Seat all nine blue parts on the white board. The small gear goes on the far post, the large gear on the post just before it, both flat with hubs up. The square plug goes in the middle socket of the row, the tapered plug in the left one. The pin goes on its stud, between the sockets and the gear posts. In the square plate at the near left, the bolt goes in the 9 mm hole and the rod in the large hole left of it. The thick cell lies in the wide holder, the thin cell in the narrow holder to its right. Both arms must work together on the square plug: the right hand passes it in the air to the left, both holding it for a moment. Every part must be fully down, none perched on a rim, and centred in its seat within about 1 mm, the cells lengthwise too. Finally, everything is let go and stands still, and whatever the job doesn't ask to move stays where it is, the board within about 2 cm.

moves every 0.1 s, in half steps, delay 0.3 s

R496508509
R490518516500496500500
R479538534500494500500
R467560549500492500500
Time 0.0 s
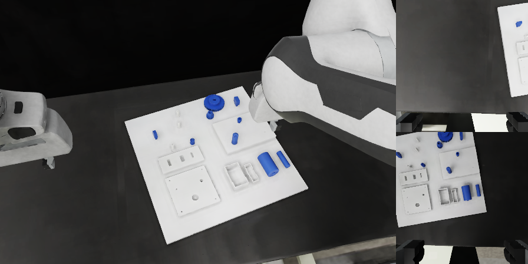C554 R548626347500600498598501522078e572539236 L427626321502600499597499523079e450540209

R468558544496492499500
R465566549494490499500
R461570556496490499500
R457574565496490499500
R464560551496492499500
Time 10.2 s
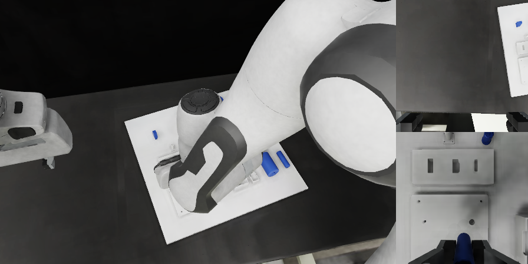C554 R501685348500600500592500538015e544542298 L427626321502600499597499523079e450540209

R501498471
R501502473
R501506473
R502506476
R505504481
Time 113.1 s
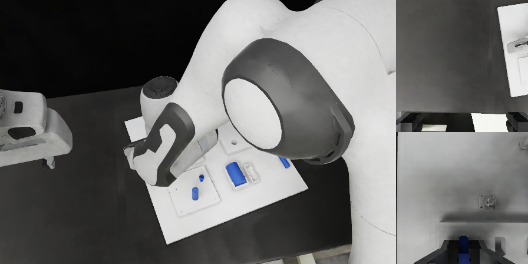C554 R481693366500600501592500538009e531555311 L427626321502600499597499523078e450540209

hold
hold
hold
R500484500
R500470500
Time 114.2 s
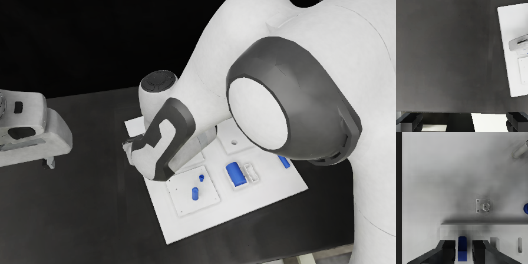C554 R482690368500600501593499538017e533554310 L427626321502600499597499523078e450540209

R546490538
R536494530
R527498523
R520500519
R515502516
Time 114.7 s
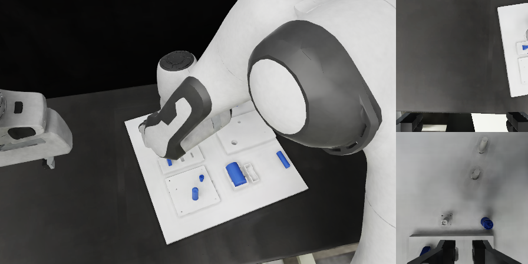C554 R491686377501600502593499537017e538552311 L427626321502600499597499523078e450540209

R513506514497498503512
R511510513497498503512
R511514513498498501506
R509516513
R507514512
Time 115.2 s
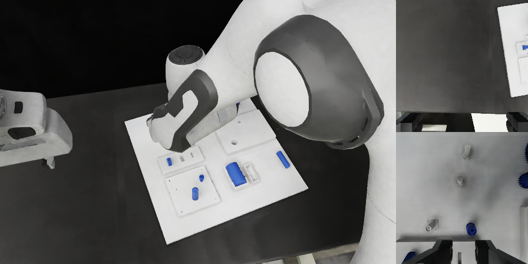C554 R495686381501600501593499537025e539552313 L427626321502600499597499523078e450540209

R506510510
R506506508
R505504505
R505502505
R505502505
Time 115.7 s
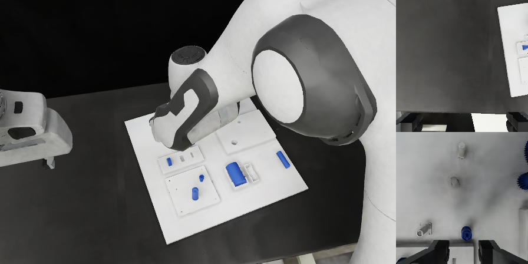C554 R496687382501600501593499537029e539553314 L427626321502600499597499523078e450540209

R505502505
R505502505
R505502505
R503502505
hold
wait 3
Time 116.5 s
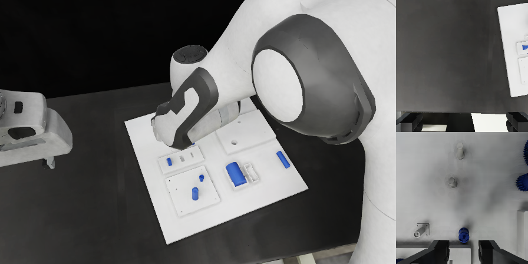C554 R497688383501600500592499538029e539553315 L427626321502600499597499523078e450540209

R498512500
R499520498
R498526500
R498522500
R498520501
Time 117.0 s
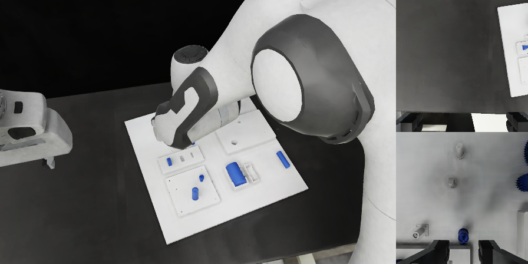C554 R497688383500600500592500538029e539554315 L427626321502600499597499523078e450540209

R497518503
R497518503
R497520503
R497518503
R497514503
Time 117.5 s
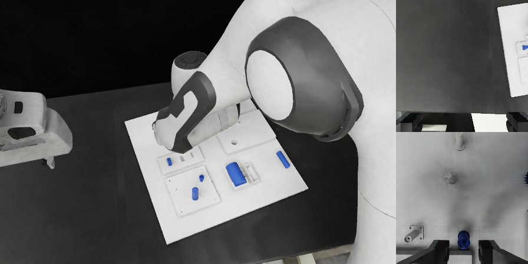C554 R497692382500600499592500538029e538556317 L427626321502600499597499523078e450540209

R497508503
R497502503
hold
hold
hold
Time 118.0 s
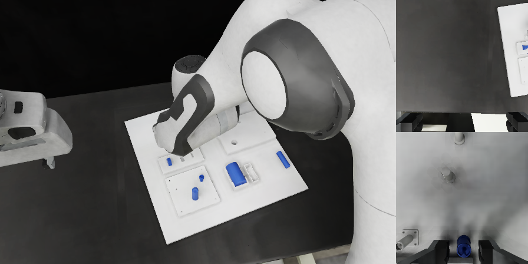C554 R497695382500600499592500538029e538557318 L427626321502600499597499523078e450540209

hold
hold
hold
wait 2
R501502496500500500472
R501500496500500500472
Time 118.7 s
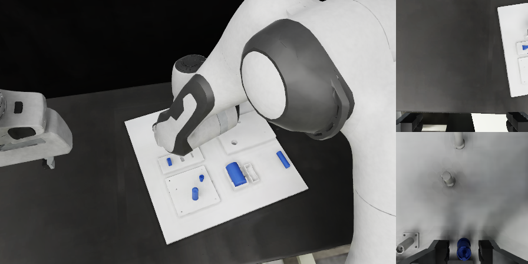C554 R497695383500600500592500538029e538558319 L427626321502600499597499523078e450540209

R502500499500500500488
R502500499500500500489
R502500499500500500489
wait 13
R501490496
R501478496
R482466491
R465454485
R451452481
R446456476
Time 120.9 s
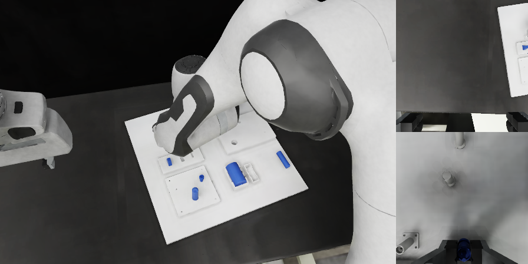C554 R496695383500600501592500538012e537557318 L427626321502600499597499523078e450540209

R452464478
R459470481496506499490
R468476488496506499490
R475478492497506497490
R475480494497506497490
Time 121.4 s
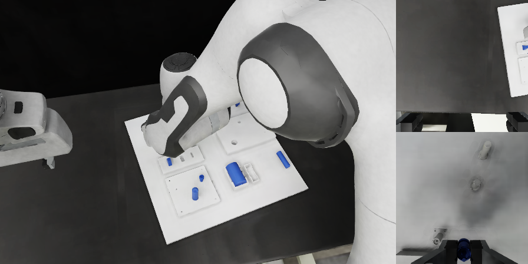C554 R489690381499600502592500540012e536556315 L427626321502600499597499523078e450540209

R473482493497504497490
R470484495
R472484495
R478486498497504497490
R481486501497506497490
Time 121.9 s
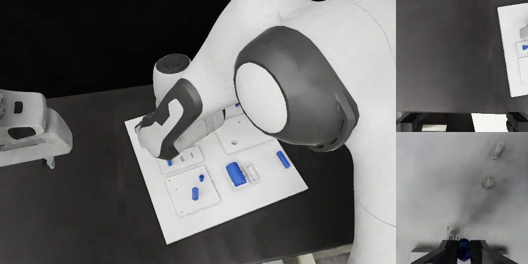C554 R486689379499600502592500540012e535555314 L427626321502600499597499523078e450540209

R485486502497506497490
R487486503497504497490
R487486503
R487486503
R487486503
